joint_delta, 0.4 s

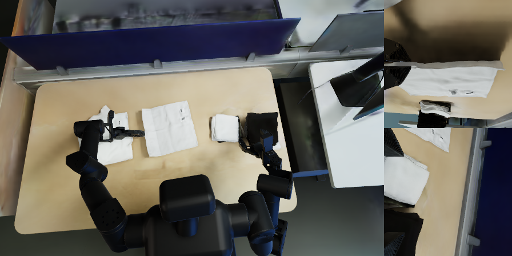R joints 25 -12 -32 -156 -2 70 42, 375 -333 224, 80 21 -57, 26 -96 2, 108. L joints -59 36 -66 -33 65 68 -64, 463 240 53, 6 -84 -54, 4 -54 84, 9. Camera 75 -26 1302, 31 -2 -95, -8 -100 -1

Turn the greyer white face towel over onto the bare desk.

L483460459591449465439491
